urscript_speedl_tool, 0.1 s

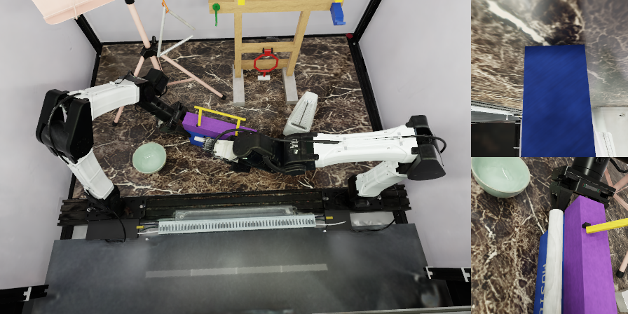R -40 664 306, -66 59 46, 24 -42 87, 29. L -165 796 436, 70 67 -23, 31 0 95, 41. Camera 878, -1 92 38, 100 1 0

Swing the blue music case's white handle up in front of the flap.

speedl(in_tool([0.000, -0.001, 0.025, 0.00, 0.00, 0.00]), a=5) # right
rq_move(176) # right
speedl(in_tool([0.000, 0.000, 0.000, 0.00, 0.00, 0.00]), a=5) # left
rq_move(255) # left
